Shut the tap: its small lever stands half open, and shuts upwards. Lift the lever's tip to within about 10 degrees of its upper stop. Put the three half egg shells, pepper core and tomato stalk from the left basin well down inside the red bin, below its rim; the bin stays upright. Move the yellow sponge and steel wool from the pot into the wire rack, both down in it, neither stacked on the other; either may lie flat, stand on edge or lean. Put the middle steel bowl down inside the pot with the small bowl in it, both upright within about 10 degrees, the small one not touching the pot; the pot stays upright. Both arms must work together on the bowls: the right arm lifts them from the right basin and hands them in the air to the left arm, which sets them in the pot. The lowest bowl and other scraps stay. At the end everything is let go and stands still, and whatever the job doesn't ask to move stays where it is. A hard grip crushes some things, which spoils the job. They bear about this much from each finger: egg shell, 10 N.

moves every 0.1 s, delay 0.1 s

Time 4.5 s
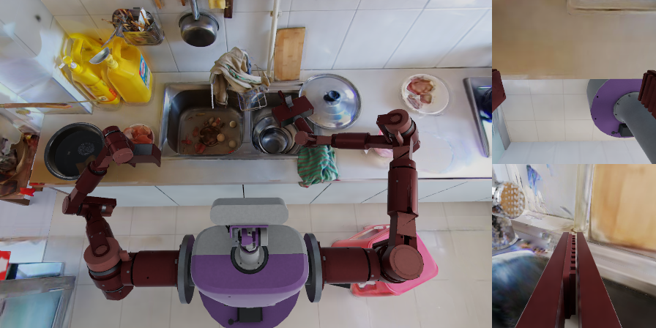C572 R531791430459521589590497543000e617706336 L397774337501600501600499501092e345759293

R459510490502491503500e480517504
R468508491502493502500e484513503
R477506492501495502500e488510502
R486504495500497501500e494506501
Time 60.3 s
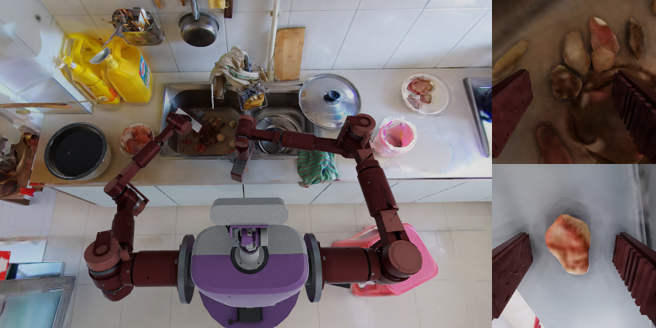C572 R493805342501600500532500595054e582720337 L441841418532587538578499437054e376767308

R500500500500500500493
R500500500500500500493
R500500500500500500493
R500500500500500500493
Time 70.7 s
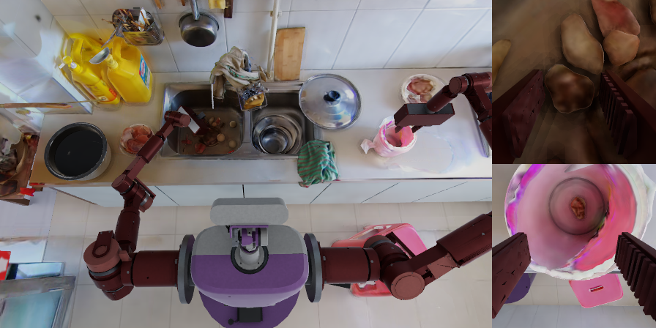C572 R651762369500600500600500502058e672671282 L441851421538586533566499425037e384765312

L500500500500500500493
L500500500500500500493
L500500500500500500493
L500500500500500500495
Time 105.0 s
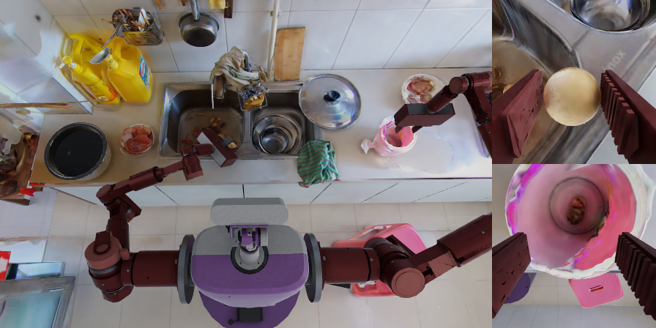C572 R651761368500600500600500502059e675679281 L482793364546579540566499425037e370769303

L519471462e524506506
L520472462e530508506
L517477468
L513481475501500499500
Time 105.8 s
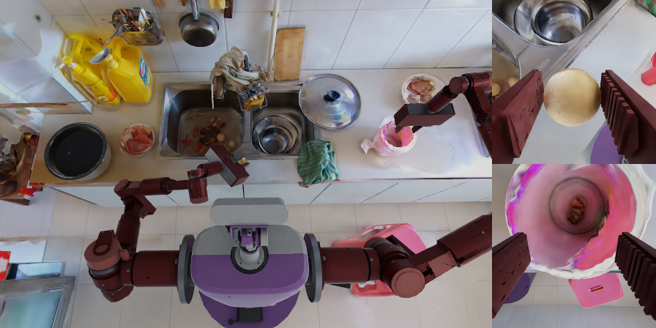C572 R651761368500600500600500502059e675679281 L493777343547578540565499424037e383771306

L501515502e496506493
L502549504e485519475
L500576501e477526462
L497565495e481520467
L497529495e492509485
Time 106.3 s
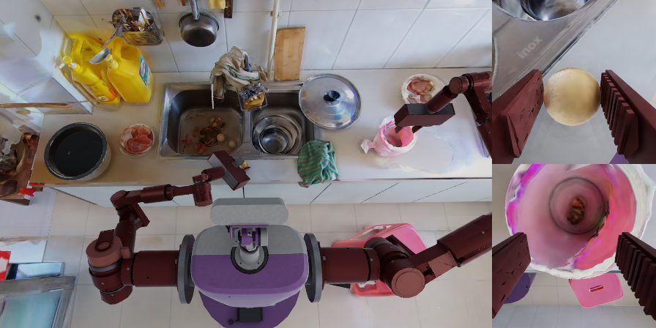C572 R651761368500600500600500502059e675679281 L494798344547578541566500425037e378777298

L499506499
hold
hold
hold
L500500500500500500513
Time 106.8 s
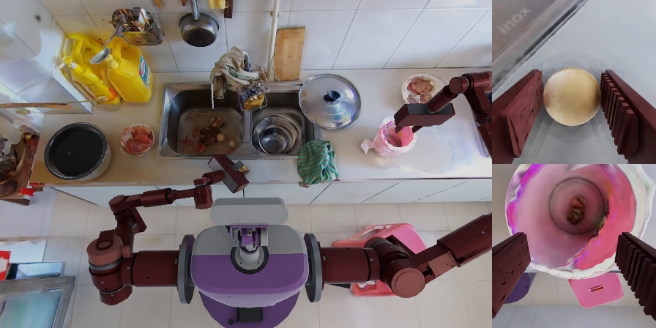C572 R651761368500600500600500502059e675679281 L493803343547579540566500425037e376779294

L500500500500500500513
hold
hold
hold
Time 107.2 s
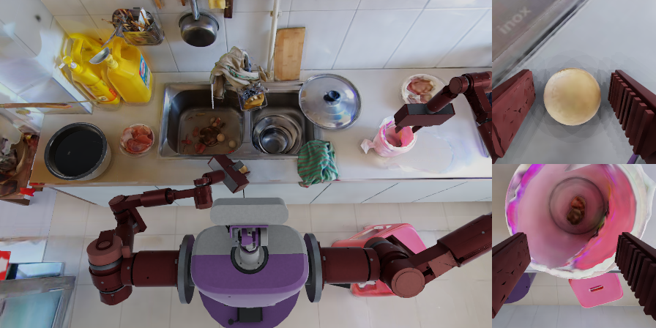C572 R651761368500600500600500502059e675679281 L493803343547579540566500425050e375778295

hold
L496486497
L492472495
L486464509500506500505
L481461523500512501505
L482468526500511500505e488482513
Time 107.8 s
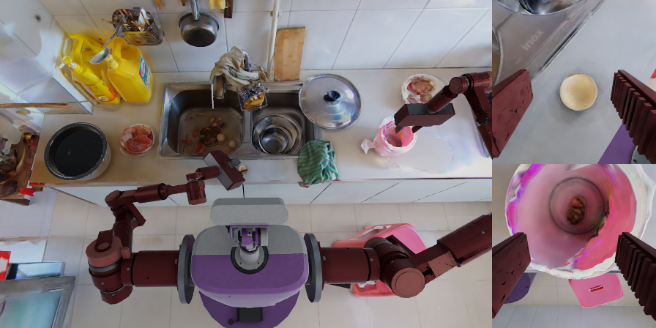C572 R651761368500600500600500502059e675679281 L489791344549579536560500420054e373774299

L485476525500509500500e492489507
L492488513499504500500
L498497503
hold
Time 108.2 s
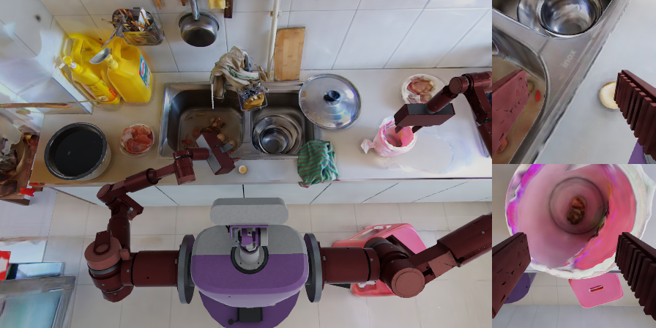C572 R651761368500600500600500502059e675679281 L483782353552579532551500414058e370768303

hold
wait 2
L500500505e500501499
L499503516501500499500e503504497
L497507530502500498500e506509494
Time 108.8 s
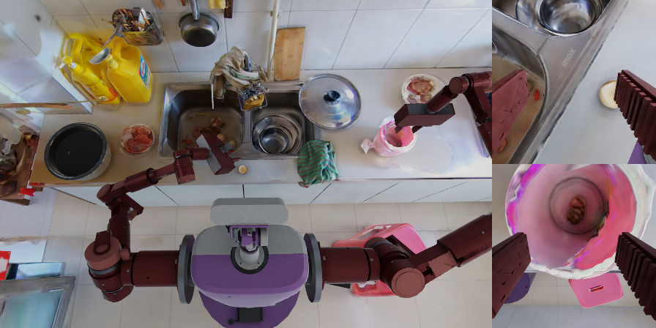C572 R651761368500600500600500502059e675679281 L483782353552579531551500414058e370768303

L495512542502500498500e510512493
L491519551502499499500e514515492
L485528555e516517490
L479537554501499499500e517518487
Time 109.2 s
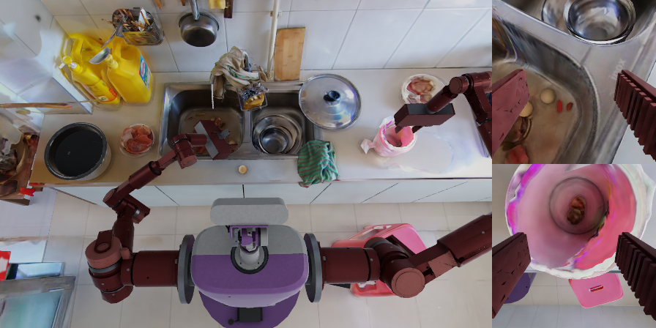C572 R651761368500600500600500502059e675679281 L479789374554577534551502414058e374774299

L475547550e517520485
L471557542e518519484
L470564532498499500500e517518484
L471567521497499501500e517516485
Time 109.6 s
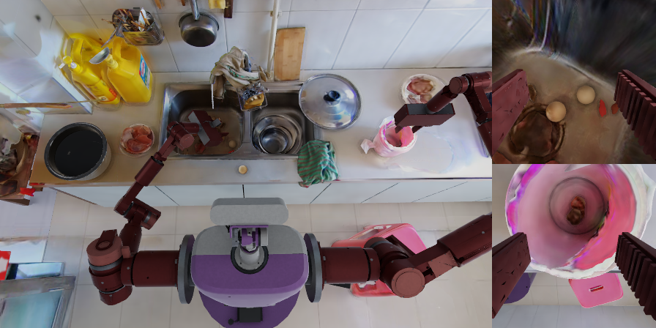C572 R651761368500600500600500502059e675679281 L467811394554576535552503414058e382782293

L475564511497500501500e516514486
L480557503497500501500e513511488
L486544498e509508490
L492526497498500500500e506505494
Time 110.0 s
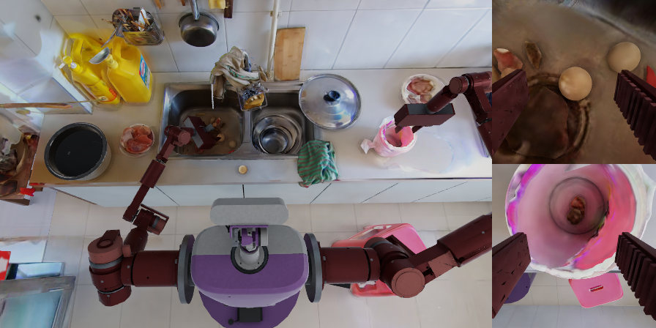C572 R651761368500600500600500502059e675679281 L456837398553579532552501414058e388787288

L497510498e503501499
L500502500
hold
hold
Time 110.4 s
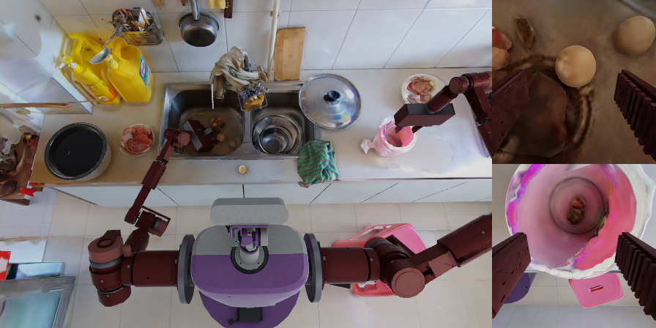C572 R651761368500600500600500502059e674679282 L455842397552579531552499414058e389789287

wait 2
R497500503500499499500e497499505
R485499510500496498500e492496515
R469500518499491496500e484494528
R452503525499486494500e475494540
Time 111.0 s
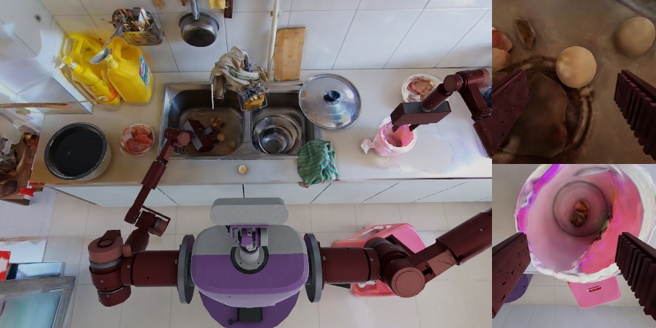C572 R646761371502600499600498506059e671678286 L455842397552579531552499414058e389789287

R435507529500483493500e466495549
R417512529500480493500e456498555
R401519524499476494500e446503560
R387526515498474496500e438510560
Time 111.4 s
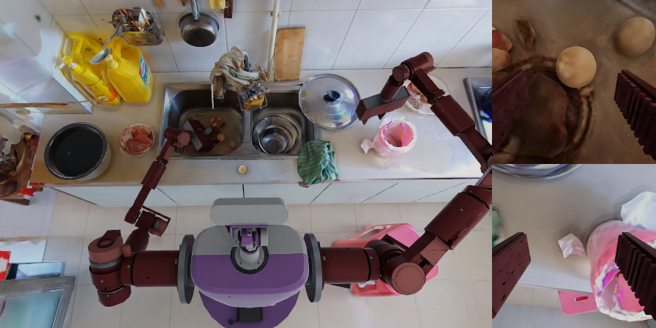C572 R616765383512599501594488533059e655677307 L455842397552579531552499414058e389789287

R375531503498473497500e431516556
R368534488498473499500e425522550
R366536473497473501500e423527542
R369534459497473503500e422530532
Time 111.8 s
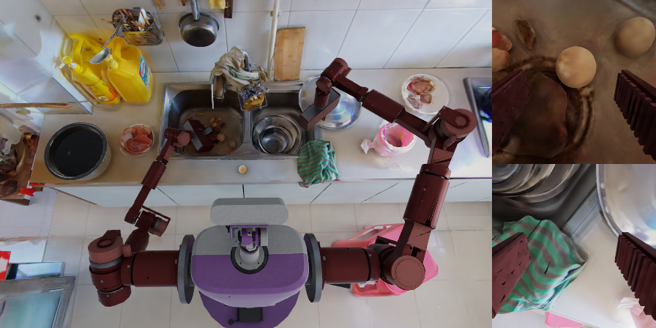C572 R562778381514599504573487567059e626684329 L455842397552579531552499414058e389789287

R376530447497475505500e426531522
R389524440496478505500e431530514
R405518439496481505500e439527507
R424512444496485505500e451522502
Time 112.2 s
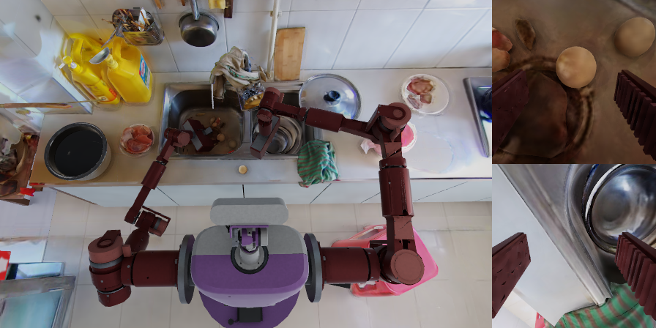C572 R512790358506600503545495589059e596696337 L455842397552579531552499414058e389789287

R446507456497489504500e465516499
R470504473499493503500e480509499
R489502490e494503500
R498500498
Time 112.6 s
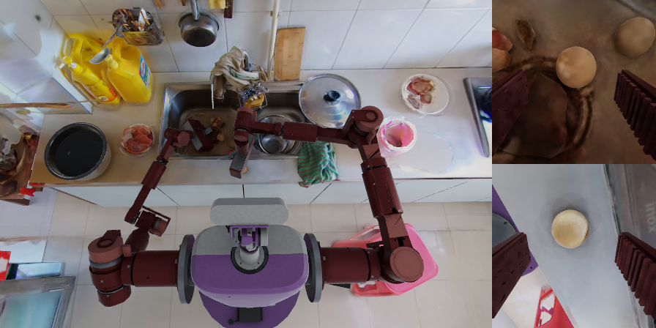C572 R492792342500600500532500595059e581702338 L455842397552579531552499414058e389789287

hold
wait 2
R500513501e498508500
R500537500e497521500
R500542498e496523500
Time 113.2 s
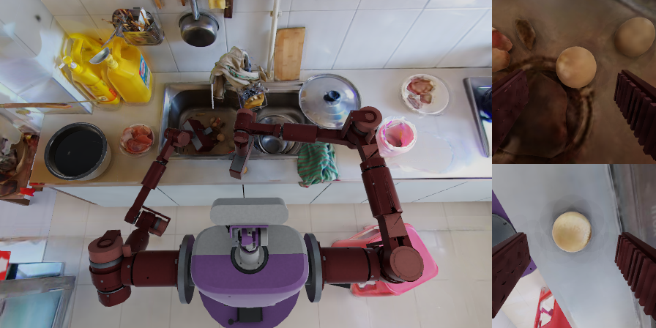C572 R492797342500600500532500595059e581704338 L455842397552579531552499414058e389789287

R500521498e498511500
R500504499
hold
hold
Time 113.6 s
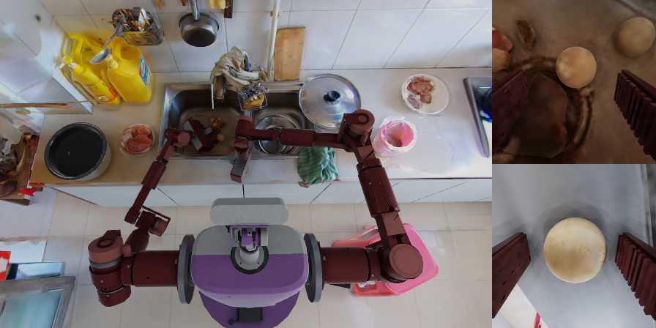C572 R492805341501600500532500595059e580709338 L455842397552579531552499414058e389789287

hold
R500500500500500500479
R500500500500500500479
R500500500500500500492
hold
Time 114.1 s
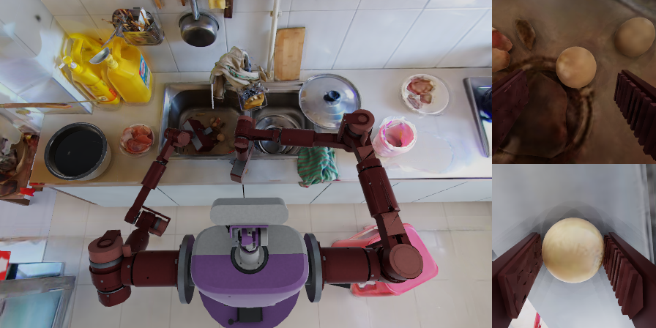C572 R492805341501600500532500595040e580709338 L455842397552579531552499414058e389789287

hold
hold
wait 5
R500500500500500500506
R500500500500500500506
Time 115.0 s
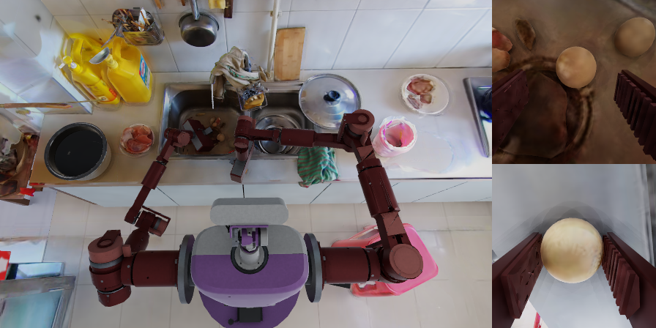C572 R492805341501600500532500595040e580709338 L455842397552579531552499414058e389789287

hold
hold
hold
hold
R500500500500500500493
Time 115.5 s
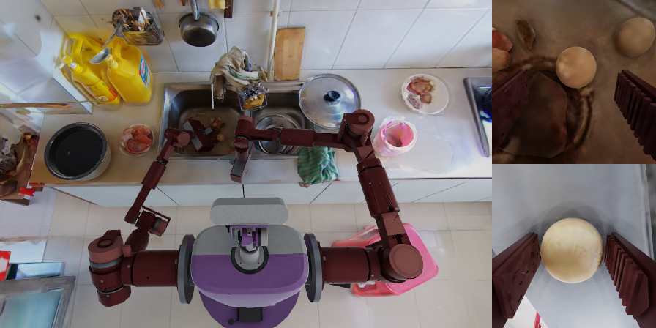C572 R492805341501600500532500595044e580709338 L455842397552579531552499414058e389789287

R500500500500500500493
hold
hold
hold
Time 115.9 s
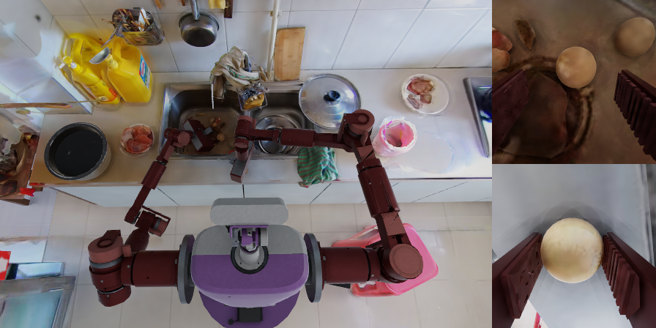C572 R492805341501600500532500595038e580709338 L455842397552579531552499414058e389789287

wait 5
R500500500500500500506
R500500500500500500506
hold
hold
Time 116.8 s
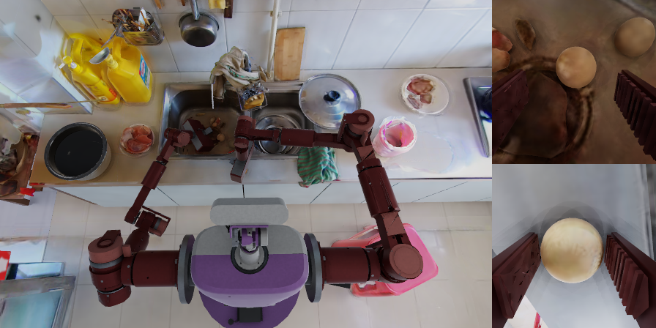C572 R492805341501600500532500595044e580709338 L455842397552579531552499414058e389789287

hold
hold
R500500500500500500492
R500500500500500500492
hold
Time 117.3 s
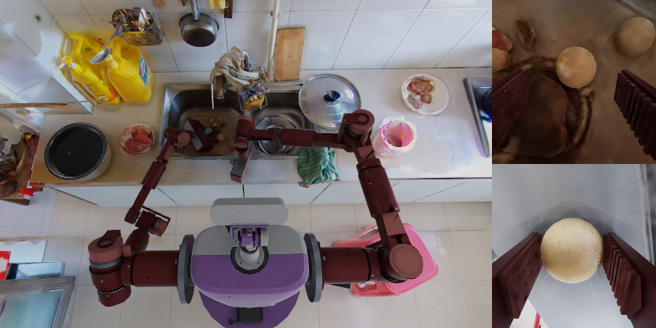C572 R492805341501600500532500595039e580709338 L455842397552579531552499414058e389789287

hold
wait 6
R502488500
R505477501
R518471503
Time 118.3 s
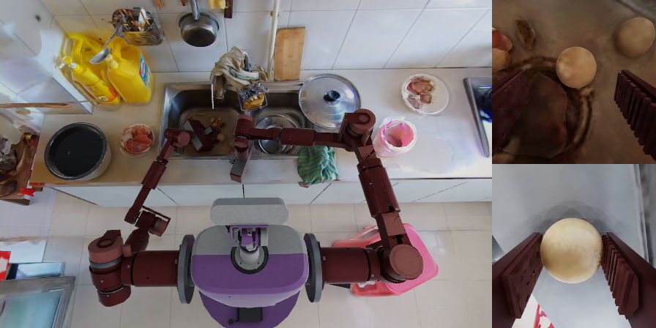C572 R492803341500600500532500595038e581708338 L455842398552579531552499414058e389789287

R531469505
R530475505
R525482504
R513491503
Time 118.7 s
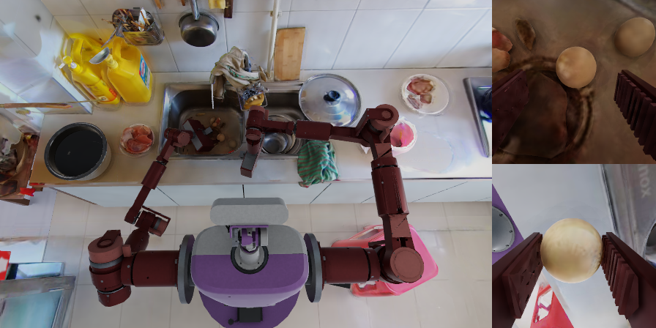C572 R504791343500600500532500595038e592700338 L455842398552579531552499414058e389789287

R503497502
hold
hold
R511500508500502499500e506496499
R541498528501508495500e523484497
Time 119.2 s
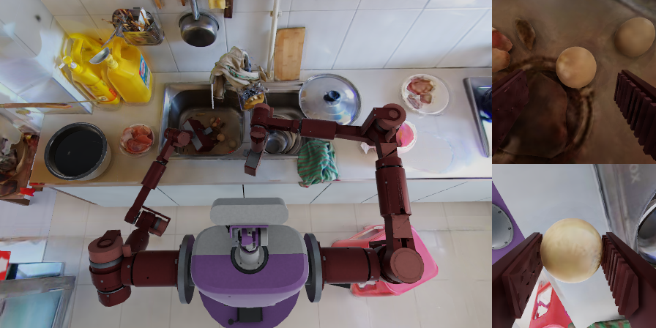C572 R506789344501600500532500595038e597697338 L455842398552579531552499414058e389789287

R580491551503516492500e544469491
R617481564504524491500e564456481
R645469565504530491500e576449468
R662457553504535493500e582449453
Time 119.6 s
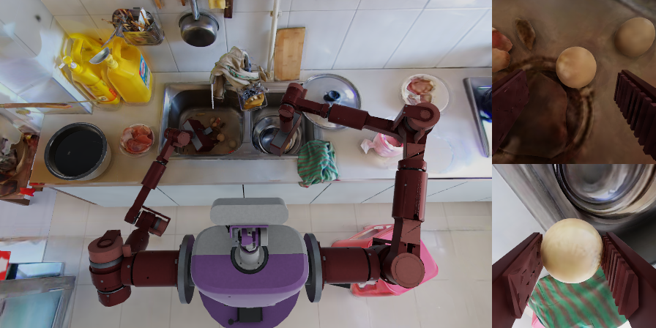C572 R545784366513599502556491582038e616685332 L455842398552579531552499414058e389789287

R595472525503521497500e548472469
R596471511503522500500e549476460
R638461502503533503500e569470435
R648461488503537506500e572477421
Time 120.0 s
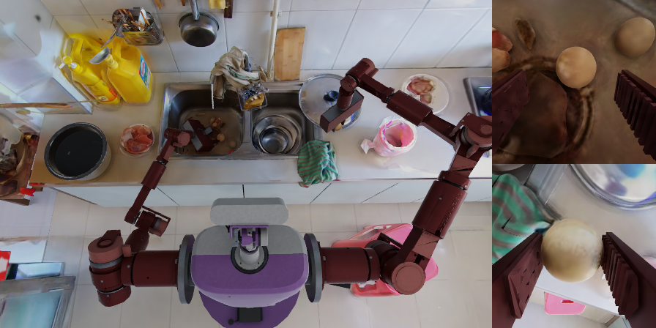C572 R598769378517599500584486552038e643670314 L455842398552579531552499414058e389789287

R622472473503532509500e560490423
R595483468503527510500e547500432
R565492471502520509500e533505448
R536498482502512506500e518505469
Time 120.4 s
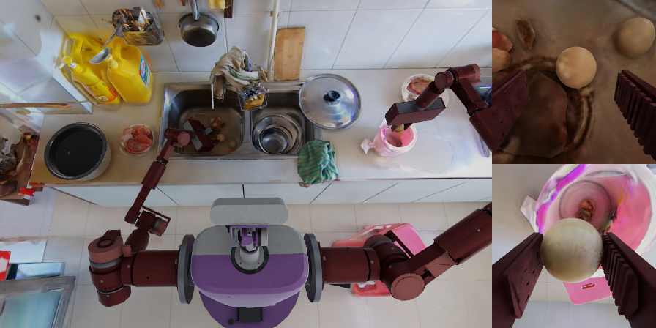C572 R647759368504600498600496509038e667665286 L455842398552579531552499414058e389789287

R513501493501504503500e507503488
R502499499
hold
hold
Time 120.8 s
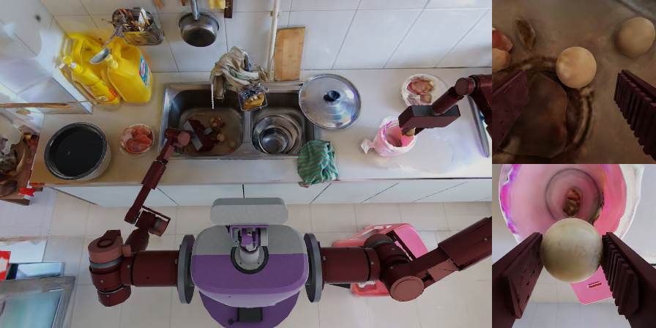C572 R653759365500600499600500502038e671667279 L455842398552579531552499414058e389789287

hold
R499520503e499505507
R499564508e499517520
R499594506e500528529
R499578499e500525523
R499534497e500511510
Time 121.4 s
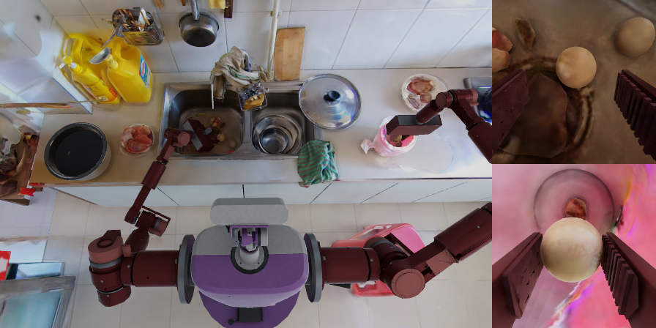C572 R652785368500600500600500502038e671673286 L455842398552579531552499414058e389789287

R500507499
hold
hold
hold
R500500500500500500506
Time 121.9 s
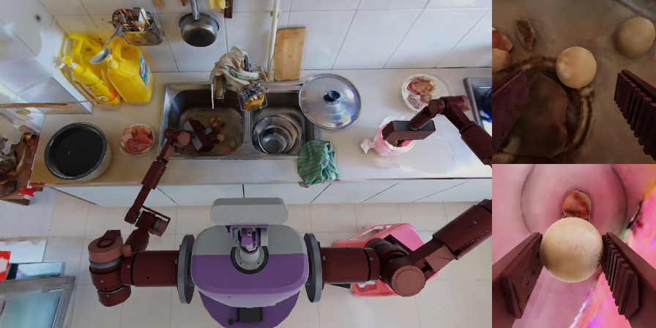C572 R652790367500600499600500502038e671676288 L455842398552579531552499414058e389789287

R500500500500500500506
hold
hold
hold
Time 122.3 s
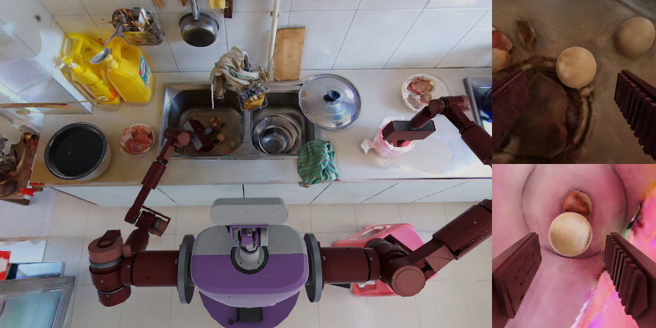C572 R652790367500600499600500502043e671675288 L455842398552579531552499414058e389789287

hold
R500490500
R500479500
R500467500
R500459500
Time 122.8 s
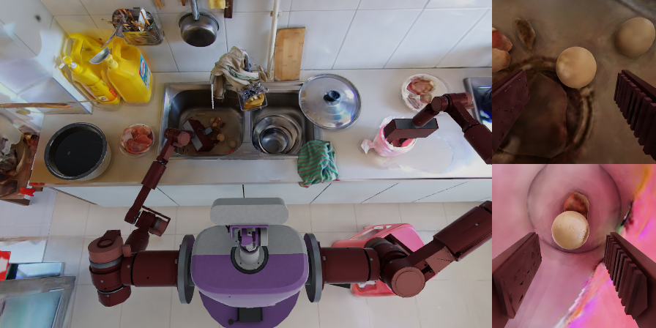C572 R652784367500600499600500502043e671674286 L455842398552579531552499414058e389789287

R497457500500500500509
R495457499500500500509
R495465499500500500509
R496474499500500500507
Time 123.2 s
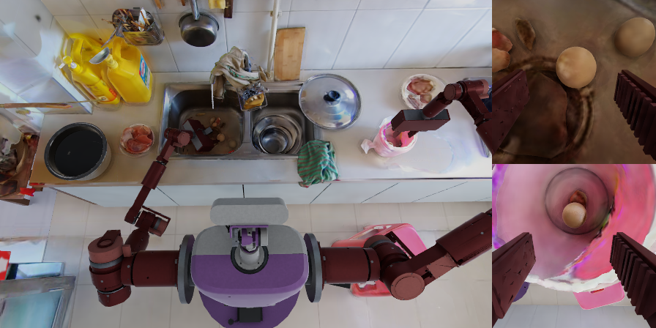C572 R651767366500600499600500502054e670668282 L455842398552579531552499414058e389789287

R498487499
R499497500
hold
hold
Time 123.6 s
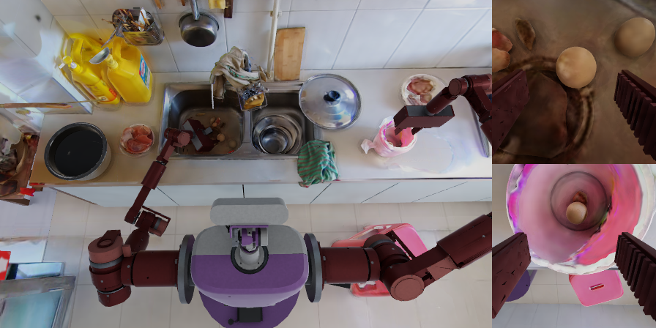C572 R650762366500600499600500502058e670666281 L455842398552579531552499414058e390789287

L509509504e507499503
L524526511e521497510
L527528511e524497511
L514513505e512498505
L503502501
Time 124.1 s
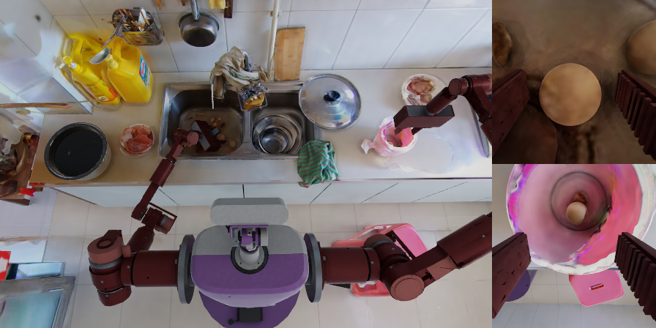C572 R650762366500600499600500502058e670666281 L463850401553579531552499414058e396788290

hold
hold
hold
L500500500500500500480
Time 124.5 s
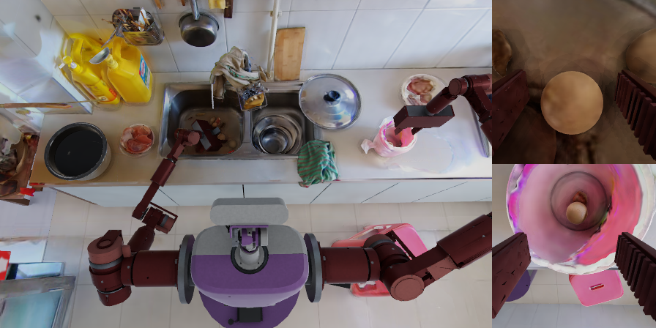C572 R650762366500600499600500502058e670666281 L464850401553579531552499414058e396788290

L500500500500500500480
L500500500500500500494
hold
hold
